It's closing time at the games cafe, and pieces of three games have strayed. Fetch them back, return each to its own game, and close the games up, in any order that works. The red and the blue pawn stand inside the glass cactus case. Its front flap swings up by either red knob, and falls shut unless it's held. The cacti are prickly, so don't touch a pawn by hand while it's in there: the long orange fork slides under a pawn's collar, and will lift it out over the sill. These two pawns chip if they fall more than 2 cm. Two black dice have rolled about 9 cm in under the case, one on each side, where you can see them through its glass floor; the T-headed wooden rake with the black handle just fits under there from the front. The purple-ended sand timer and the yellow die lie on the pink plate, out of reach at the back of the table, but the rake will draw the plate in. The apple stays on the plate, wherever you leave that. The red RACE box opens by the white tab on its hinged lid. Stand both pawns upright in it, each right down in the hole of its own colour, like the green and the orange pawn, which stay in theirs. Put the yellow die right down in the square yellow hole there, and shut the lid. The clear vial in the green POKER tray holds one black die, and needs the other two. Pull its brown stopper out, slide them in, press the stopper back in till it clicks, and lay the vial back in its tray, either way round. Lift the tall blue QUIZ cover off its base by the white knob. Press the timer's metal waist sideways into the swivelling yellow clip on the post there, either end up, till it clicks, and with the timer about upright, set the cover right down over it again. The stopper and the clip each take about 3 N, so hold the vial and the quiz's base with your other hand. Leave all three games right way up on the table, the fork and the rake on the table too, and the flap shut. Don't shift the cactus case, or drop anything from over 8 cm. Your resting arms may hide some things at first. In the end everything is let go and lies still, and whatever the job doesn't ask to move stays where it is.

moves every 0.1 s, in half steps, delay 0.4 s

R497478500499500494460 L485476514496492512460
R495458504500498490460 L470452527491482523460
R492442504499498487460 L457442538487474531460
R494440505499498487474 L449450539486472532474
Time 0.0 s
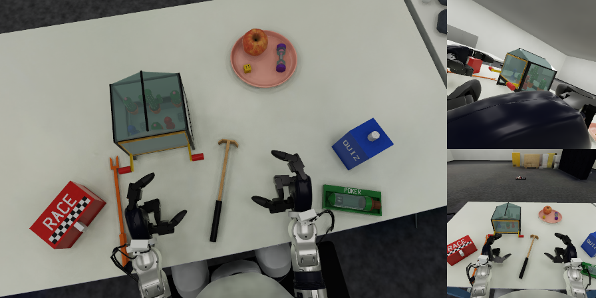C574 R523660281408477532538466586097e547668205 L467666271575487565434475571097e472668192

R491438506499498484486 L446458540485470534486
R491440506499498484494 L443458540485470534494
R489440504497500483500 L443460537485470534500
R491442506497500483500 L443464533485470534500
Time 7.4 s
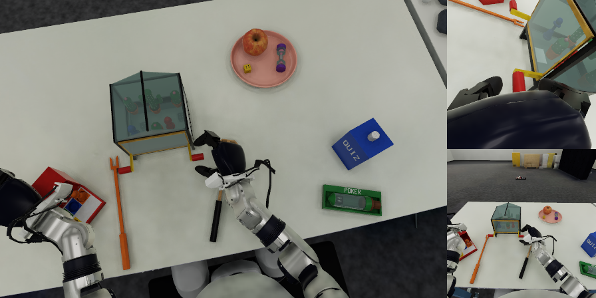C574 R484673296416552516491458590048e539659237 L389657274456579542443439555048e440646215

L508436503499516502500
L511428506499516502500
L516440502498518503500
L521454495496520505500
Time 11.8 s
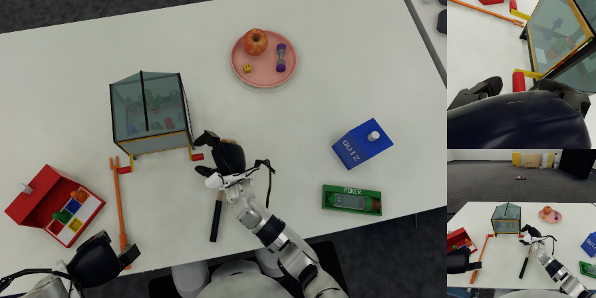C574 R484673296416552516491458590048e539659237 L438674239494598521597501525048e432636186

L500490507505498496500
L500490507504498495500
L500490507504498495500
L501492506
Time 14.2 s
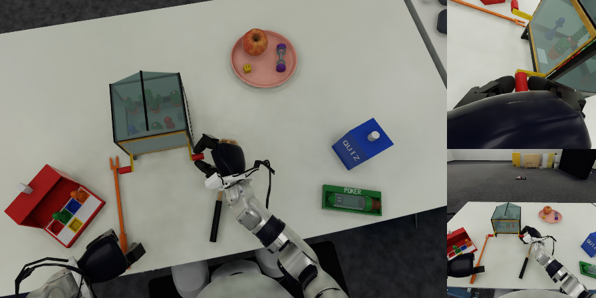C574 R483674296416552516491458590016e539659237 L438684240496598522597499523048e433638188

L503506500
L504504501
hold
L500506500
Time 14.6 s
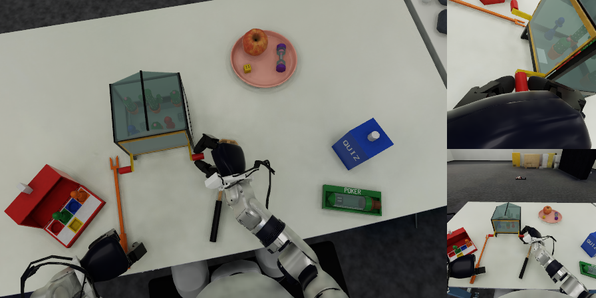C574 R483674296416552516491458590016e539659236 L438687240495598522597500523048e433639188

L500508500
L500508500
L500506500
L500506500
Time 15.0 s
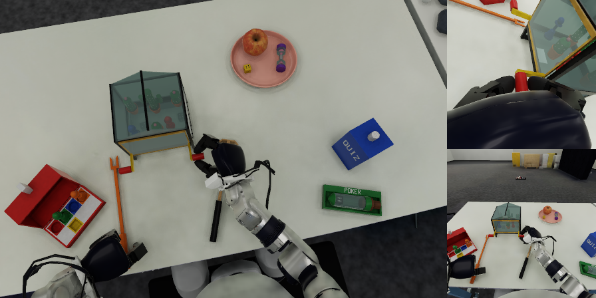C574 R484674296416552516491458590016e539659236 L438687240496598521597499523048e432638188

L500506500
L500506500
L500506500
L500506500
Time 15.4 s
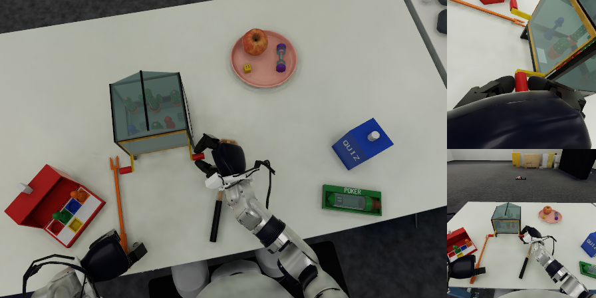C574 R484674296416552516491458590016e539660236 L438687240496598522597498523048e432638189

L500506500
L500506500
L500506500
L500506500
L500506500
L500506500
R503490482 L500502500500500503460
R507478463 L500496500500500503460
R508466452 L503496500500500500467
R506458452 L502496501500500500484
R505454459 L500498500500500500490
R503450462 L500498500500500500490e496488502
R503446470 L500498500500500500490e496486502
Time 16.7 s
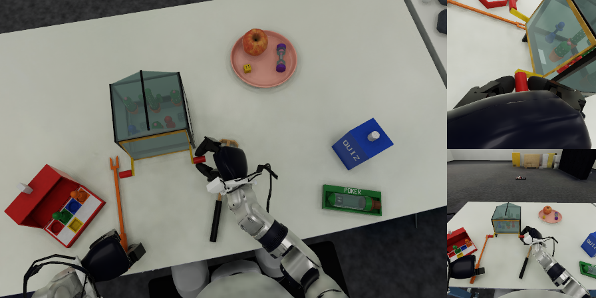C574 R485670291416551517492457590016e541661234 L438687240495597522597499523014e432638188

R500448473
R499450482
R498460489
R499474492494500495490
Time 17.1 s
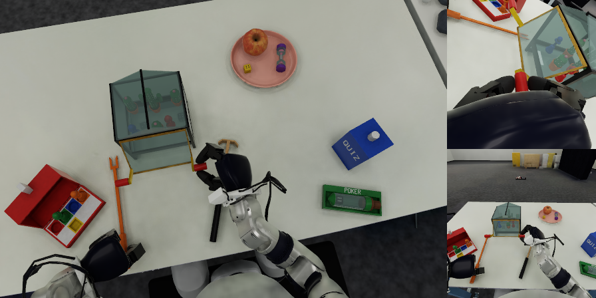C574 R486662286416551517492456590016e543662233 L438687240496597522597499523014e432637189

R500498493491500496490
R500508493486498495490
R499508494488498496490
R498504496488498496490
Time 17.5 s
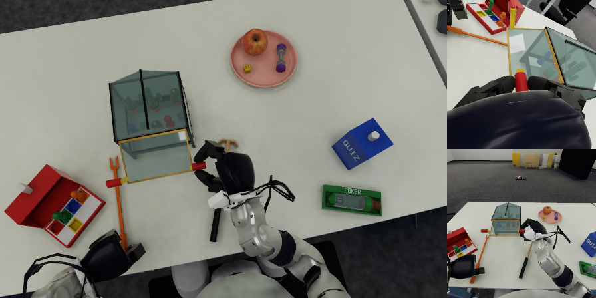C574 R486650284415549520493453588016e542660236 L438687240496598522597499523014e432636189

R498506496488498496490
R498504496490498497490
R498504496490498497490
R498504496490498497490 Le496490502
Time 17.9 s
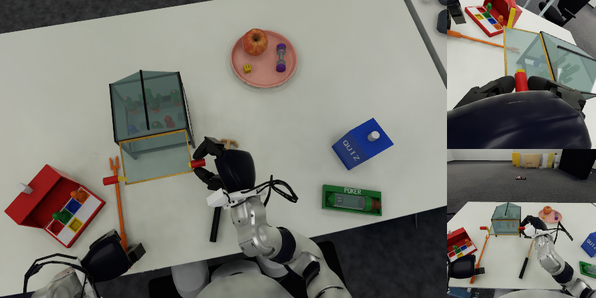C574 R486646284416550520493453588016e541658239 L438687240496598522597499523014e432636189

R498508496491498496490 Le498490503
R499514494492498497490
R499516494492498497490
R499514494494498498490
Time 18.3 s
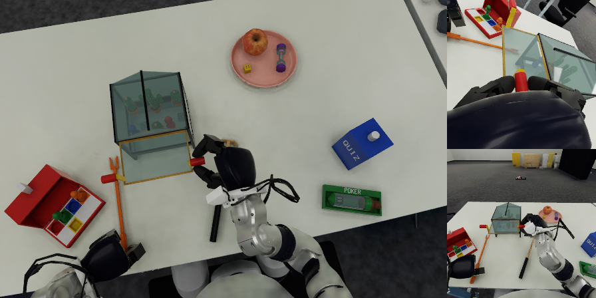C574 R486644285416550519493454588016e540656241 L438687240496598522597499523014e432636189

R499514494492498497490
R499514494492498497490
R498516496492498497490
R498514496494498498490
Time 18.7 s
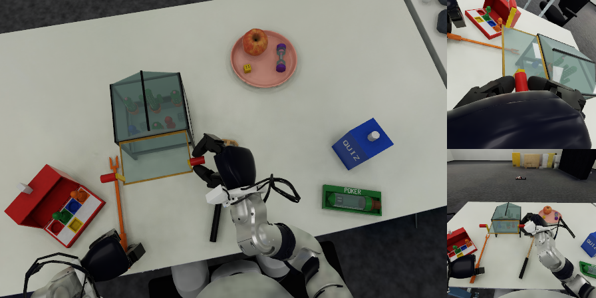C574 R486644285416551519492454589016e540656241 L438687241496597522597499523014e431635189

R498516496494498498490
R498516496494498498490
R498514496492498497490
R498514496492498497490
R498514496494500498490
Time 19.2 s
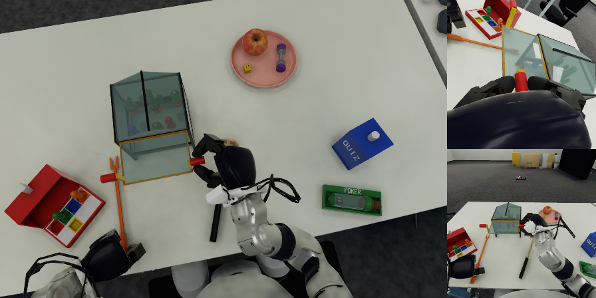C574 R486644285416551519492455589016e540656241 L438687240496598522597499523014e431635189

R500510497
R498508499
R498506499
R498506499
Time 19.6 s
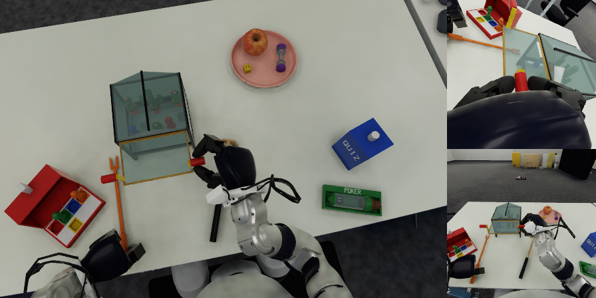C574 R486644284416551518492455589016e540656241 L438687240496598522597499523014e431635189

R498506499
R498506499
R498504499
R500504500
R500504500
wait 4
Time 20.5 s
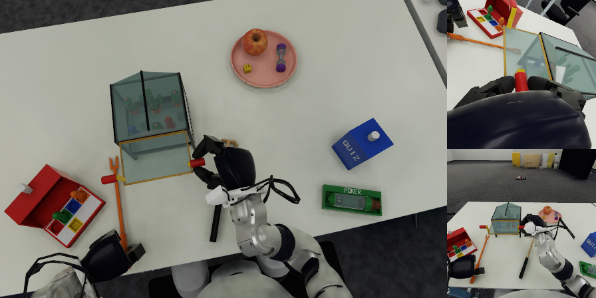C574 R486645284416552518492456590016e540656241 L438687240496598522597499523014e431634189

hold
L502480491
L504460481
L510456473
L517462470
L519468471
L516468475506502499490
L535470496507498498490
L552472514508494499490
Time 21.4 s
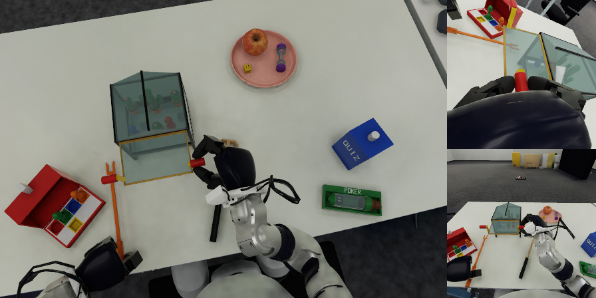C574 R486645284416552518492456590016e540656241 L438682235495598519597501524014e431628185

L565474520507492498490
L566476519504492498490
L564478517504492498490
L565482513501492498490
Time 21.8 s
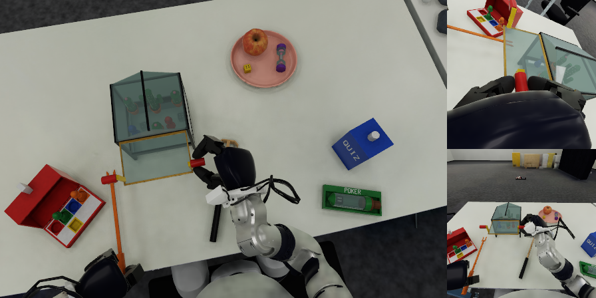C574 R486645284416552518492456590016e540656241 L444677230494598520597500525014e432619181

L566486509501490498490
L567488507500490497490
L564490507498490496490
L560492509496490495490
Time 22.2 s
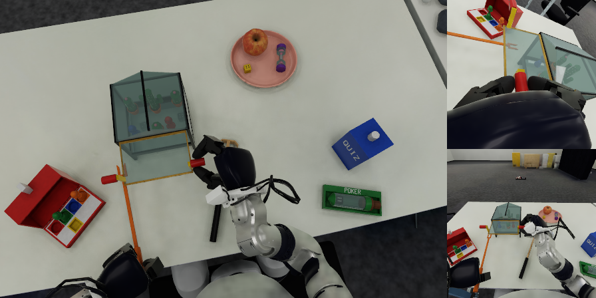C574 R486645284416552518492456590016e540656241 L453674233493598521596500529014e432618180

L558496508495490496490
L557498507494492495490
L531504523492496497490
L502510534492498497490
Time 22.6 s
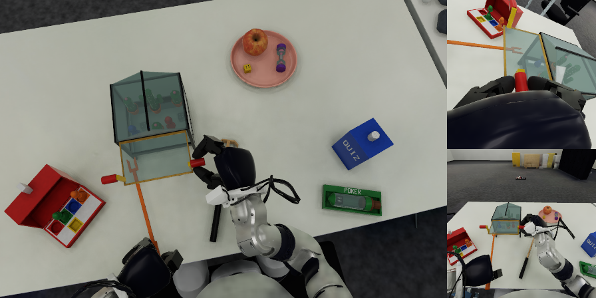C574 R486645284416552518492456590016e540656241 L464670237491597523594500534014e432622181

L492514521491498498490
L491516518491500498490
L492510524
L491508528
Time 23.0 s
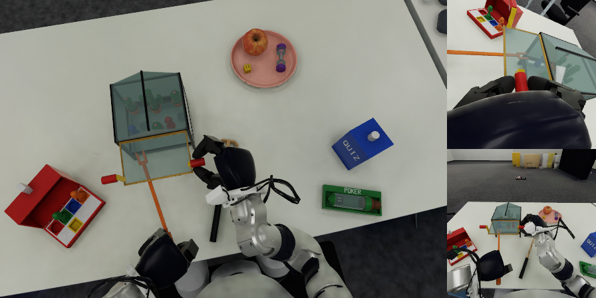C574 R486645284416552518492456590016e540656241 L470668244492597524593499538014e431631186

L495510514
L497508510
L497506510
L498504513
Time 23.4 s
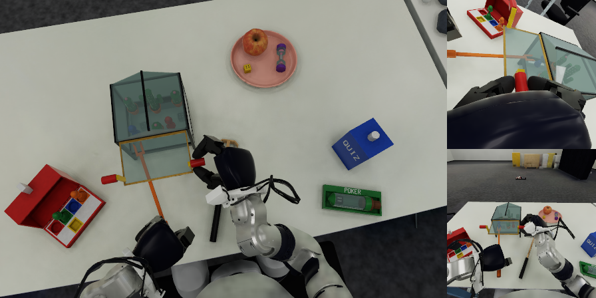C574 R486645284416552518492456590016e540656241 L468670248491597522592500538014e431634190

L498504513
L499502514
L499502514
L501502513
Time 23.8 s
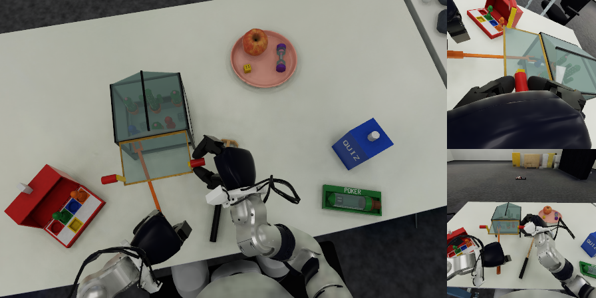C574 R486645284416552518492456590016e540656241 L467671250491598520592500538014e431635193

L502502507
L506500502
L507500500
L507498500
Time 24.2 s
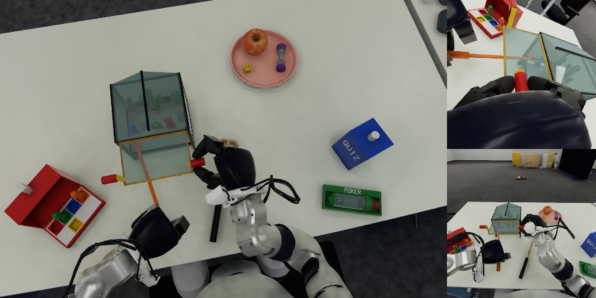C574 R486645284416552518492456590016e540656241 L465671253491598520592501538014e431636195

L507498500
L507498500
L504498501
hold
hold
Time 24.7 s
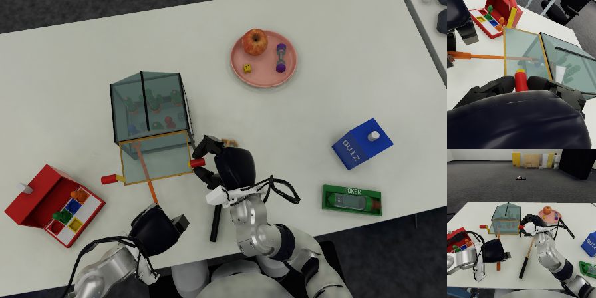C574 R486645284416552518492456590016e540656241 L465671254492598519592500538014e431636195

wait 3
L496500505
L496498509
L492500514503500500490
L491502516
L490502517
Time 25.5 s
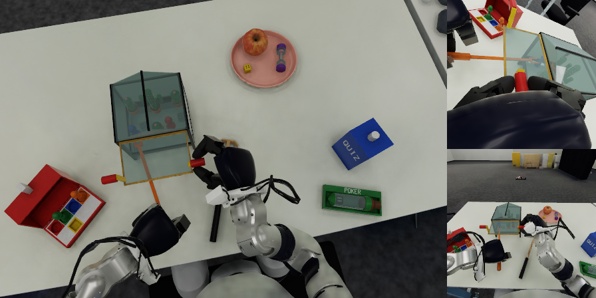C574 R486645284416552518492456590016e540656241 L466671254492598520593500538014e431637196

L489502519
L490504517
L491504518
L491504518
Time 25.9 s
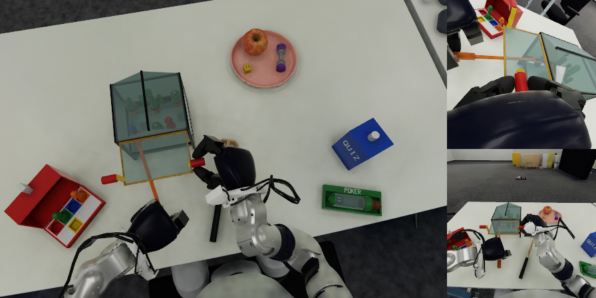C574 R486645284416552518492456590016e540656241 L465670256493597521593499537014e431637197

L489504519
L492490511
L495476504
L498464499
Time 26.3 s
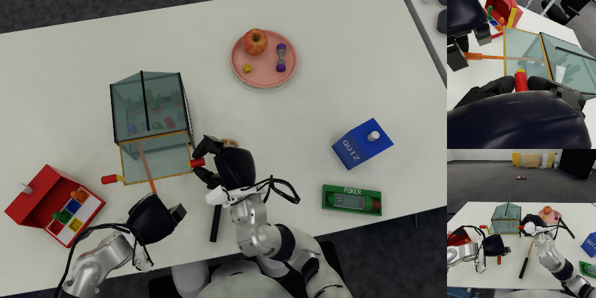C574 R486645284416552518492456590016e540656241 L464670260493597521593499537014e431637200

L498458499
L503460490
L507466480
L514478463
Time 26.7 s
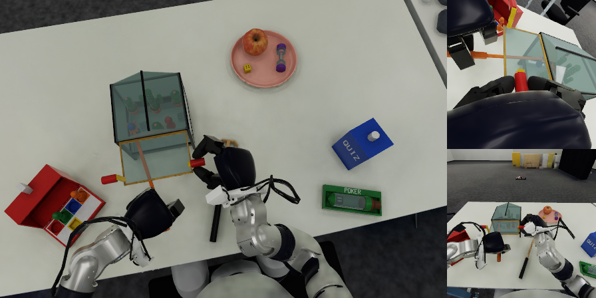C574 R486645284416552518492456590016e540656241 L463668262492598521593499537014e431636202

L520490453
L523494445
L526492447
L526492447
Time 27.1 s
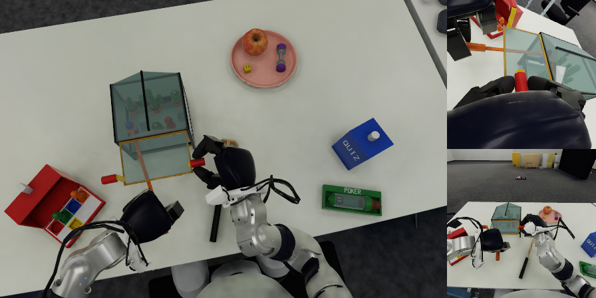C574 R486645284416552518492456590016e540656241 L463662259492598520593500537014e430633200

L526492447
L517494460504498501490
L508494476e505494474
L502496484e505502476
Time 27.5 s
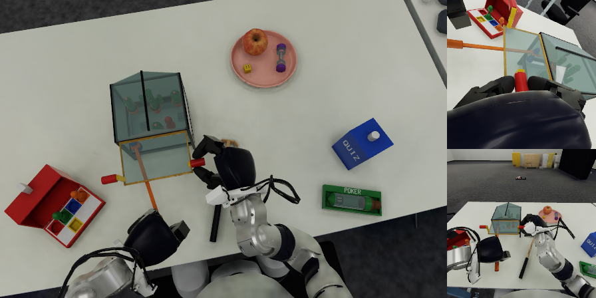C574 R486645284416552518492456590016e540656241 L467662248493598519593500537014e430629192

L499498482503498502490
L498500479
L500500480503498502490
L493502482503494502490
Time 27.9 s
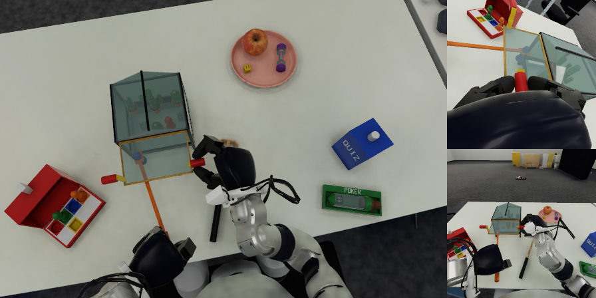C574 R486645284416552518492456590016e540656241 L470662241494598519592498539014e430625185

L486502482503492502490
L481504481503492502490
L480504480503492502490e521522458
L480504480502492504490e522524459
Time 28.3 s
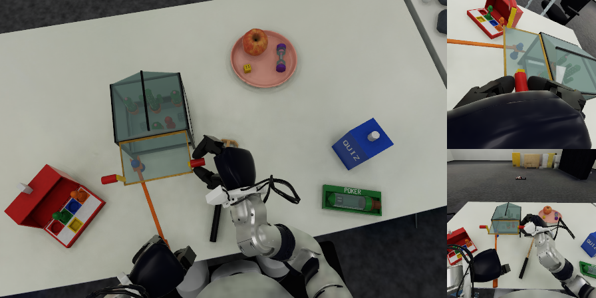C574 R486645284416552518492456590016e540656241 L470662237493598519592499540014e432625180

L479508477499492504490
L464516464498486503490
L451520452498480503490
L457516461499484504490
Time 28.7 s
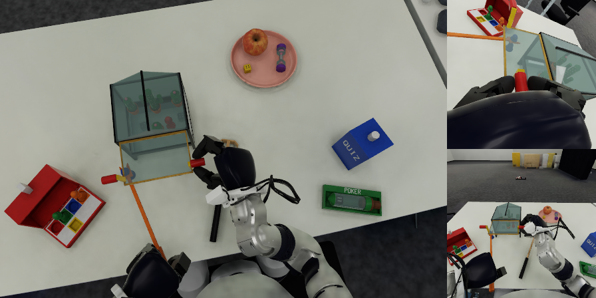C574 R486645284416552518492456590016e540656241 L468663233492598520589497546014e435627172

L460514463499486504490
L463516463499484502490
L462518460496482499490
L473514470496490499490e530508480
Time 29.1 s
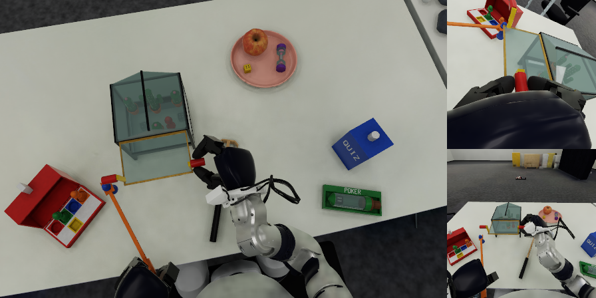C574 R486645284416552518492456590016e540656241 L461665227489598519584498555014e443630163

L478516479496492499490e520514490
L481520486496492499490
L482520487494492498490
L486518489495494496490
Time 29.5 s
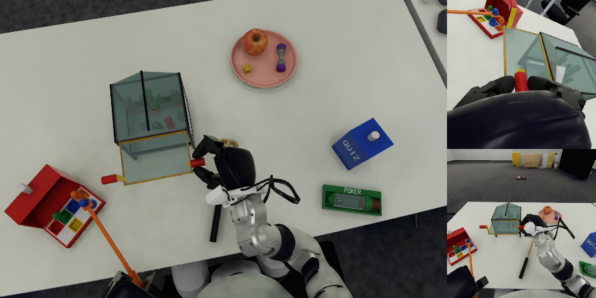C574 R486645284416552518492456590016e540656241 L455666222486597519578499563014e449630157

L488518489495494496490
L488518489497494498490
L488518489497494498490
L490516490495494496490
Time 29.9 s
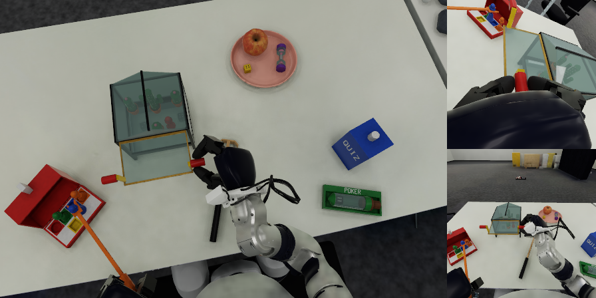C574 R486645284416552518492456590016e540656241 L451668221484597519575499566014e451632156

L496512492495496496490
L502510491
L503508492
L503508492
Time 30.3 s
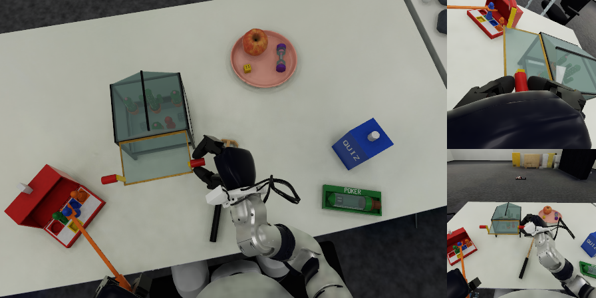C574 R486645284416552518492456590016e540656241 L448670220484597518573499568014e452633156

L503508492
L503506492
L502504494
L501504496
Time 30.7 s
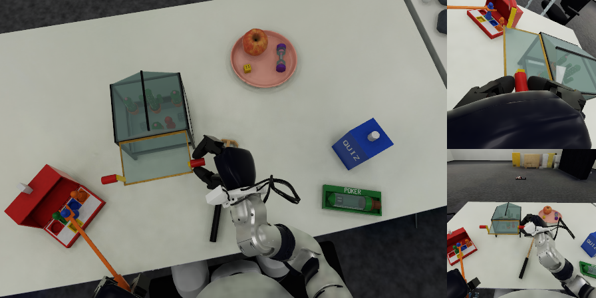C574 R486645284416552518492456590016e540656241 L448670220484597518573499569014e452634156

hold
hold
hold
hold
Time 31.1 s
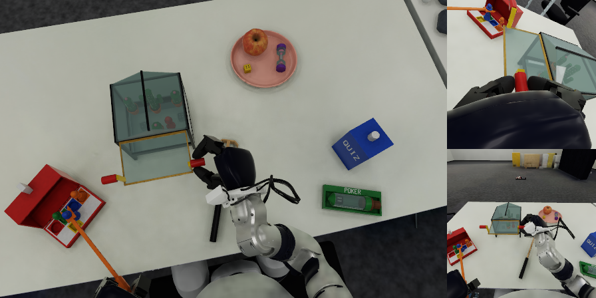C574 R486645284416552518492456590016e540656241 L448671219485597517572500569014e452633156

hold
L493500510
L486502519
L484504525502502501490
L484506525
L482508524
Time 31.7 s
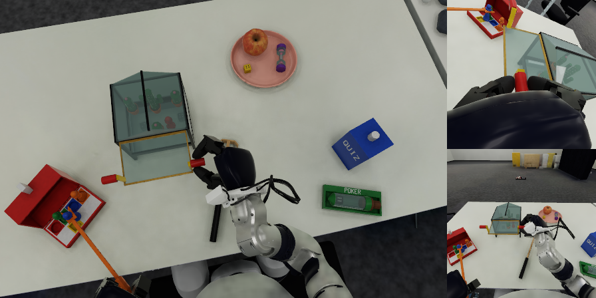C574 R486645284416552518492456590016e540656241 L448671219485597516572500569014e452633156

L481506523
L487504515
L492504507
L498504503
